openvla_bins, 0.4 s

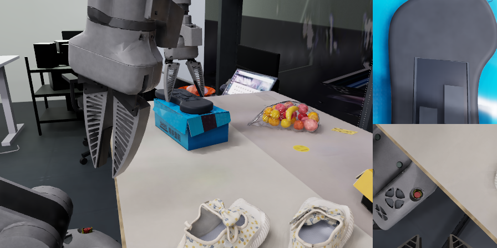R -100 49 389, -19 88 43, 85 37 -38, 23. L -3 -87 925, 7 97 23, -88 16 -45, 109. Camera 358, 0 -94 -35

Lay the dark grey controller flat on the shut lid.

128 128 128 128 128 128 51 126 93 118 128 128 128 233
